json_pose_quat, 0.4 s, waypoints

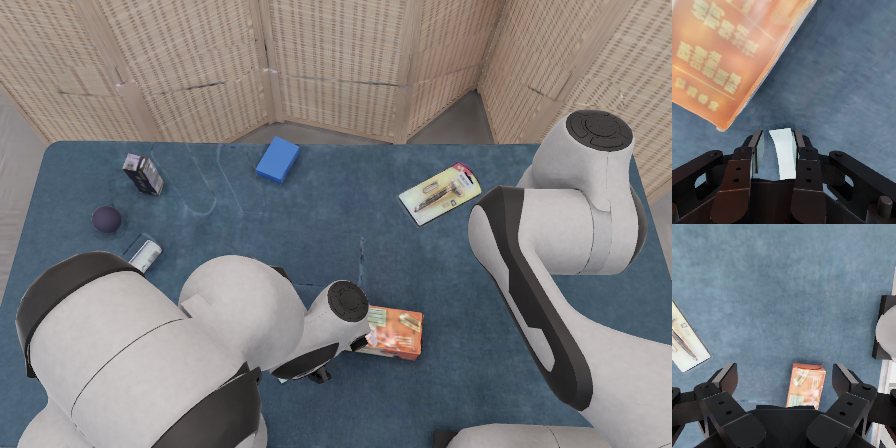R 324 -245 309, -3 -2 -100, -100 -4 3, 85. L 183 102 30, -11 25 -96, -88 -48 -3, 27. Camera -4 36 1081, 43 1 -90, 5 -100 1
{"right": {"position": [0.324, -0.245, 0.309], "rotation": [0.020, 0.723, -0.691, -0.003], "gripper": 0.085}, "left": {"position": [0.183, 0.102, 0.030], "rotation": [0.082, -0.853, 0.503, 0.111], "gripper": 0.027}}

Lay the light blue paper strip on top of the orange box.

{"left": {"position": [0.179, 0.095, 0.026], "rotation": [0.068, -0.855, 0.501, 0.117], "gripper": 0.000}}
